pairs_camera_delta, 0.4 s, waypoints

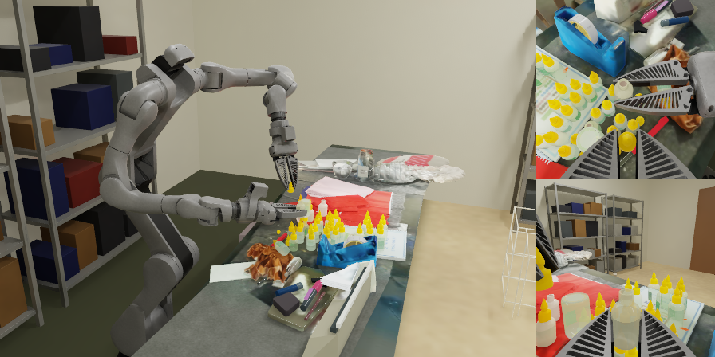R 114 113 1775, 91 3 41, 38 32 -87, 29. L 80 26 1827, 17 98 -14, -94 12 -31, 19. Camera 850, 0 -94 -34

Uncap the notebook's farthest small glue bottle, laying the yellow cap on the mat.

R: position x=+0 y=+0 z=+0 rotation rx=+0.0 ry=+0.0 rz=-0.1 grip=-29 | L: position x=-22 y=+90 z=+120 rotation rx=-0.5 ry=-9.0 rz=-3.2 grip=-19
